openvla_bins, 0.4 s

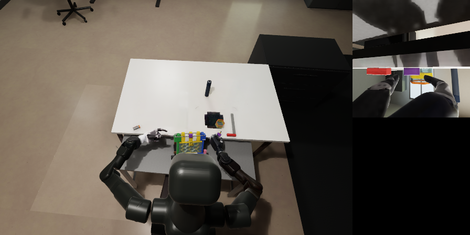R 304 141 1401, 44 -44 78, -87 -42 25, 42, tips -10 81 174, -10 139 187, -17 88 124, -37 96 123, -56 103 119. L -78 104 1245, 95 3 -31, 29 -46 84, 52, tips -11 86 167, -12 158 169, 6 108 114, 22 106 114, 43 109 112. Camera 1281, 1 -53 -85

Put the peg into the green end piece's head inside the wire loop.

128 127 128 128 128 128 120 128 128 128 128 128 128 128 128 128 128 128 128 128 128 128 127 124 130 123 130 125 146 128 128 128 128 128 128 128 128 128 128 128 128 128 128 128
